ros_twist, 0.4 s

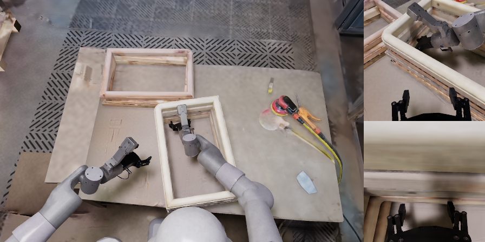R 628 70 56, 72 24 -65, 30 -95 -1, 71. L 392 210 251, 61 -52 -60, -65 -76 0, 70. Camera 64 34 1314, 41 2 -91, 5 -100 0

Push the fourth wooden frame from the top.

right_twist: {linear: {x: 0.011, y: -0.004, z: 0.006}, angular: {x: -0.03, y: -0.02, z: -0.02}}
right_gripper: {position: 0.071}
left_twist: {linear: {x: 0.000, y: 0.000, z: 0.000}, angular: {x: 0.00, y: 0.00, z: 0.00}}
left_gripper: {position: 0.071}
